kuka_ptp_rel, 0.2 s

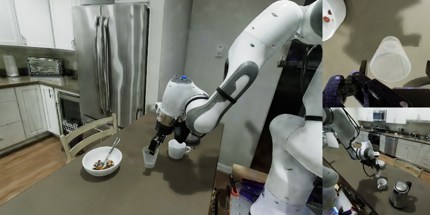R joints 20 -6 -20 -152 -27 161 24, 482 3 115, 26 -12 -96, 0 99 -13, 87. Camera 228 555 530, 38 -86 -34, -90 -43 8

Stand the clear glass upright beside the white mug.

PTP_REL {A1 -0.06, A2 5.12, A3 -0.33, A4 1.70, A5 1.47, A6 3.52, A7 -0.92}
GRIP(87.8)
